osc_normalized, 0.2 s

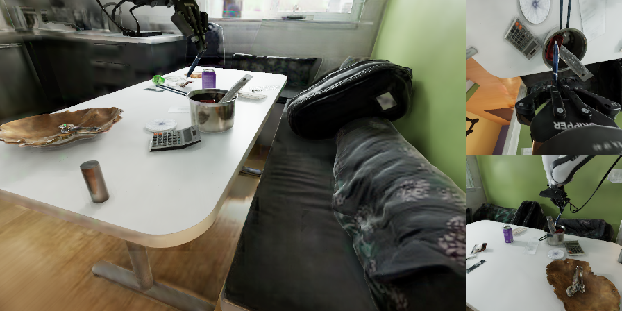R 730 19 256, 11 -41 -91, 98 19 3, 9. Camera 262 -500 319, 66 55 -51, 65 -76 4

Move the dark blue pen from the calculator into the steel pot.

[0.178, 0.109, 0.015, -0.217, -0.060, 0.187, 1.00]
